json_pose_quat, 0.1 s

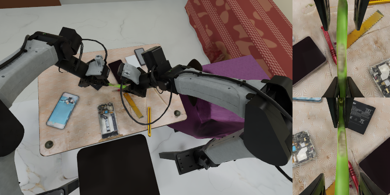R 344 -68 88, 27 67 -69, 93 -37 0, 38. L 377 8 86, -26 -67 -70, -93 37 -1, 10. Camera 91 -22 614, 33 -21 -92, -25 -96 12
{"right": {"position": [0.344, -0.068, 0.088], "rotation": [0.220, -0.761, -0.516, -0.326], "gripper": 0.038}, "left": {"position": [0.377, 0.008, 0.086], "rotation": [0.320, 0.514, -0.764, 0.222], "gripper": 0.010}}

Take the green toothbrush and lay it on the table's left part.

{"right": {"position": [0.326, -0.096, 0.101], "rotation": [0.212, -0.793, -0.478, -0.312]}, "left": {"position": [0.395, 0.038, 0.090], "rotation": [0.314, 0.537, -0.741, 0.254], "gripper": 0.000}}
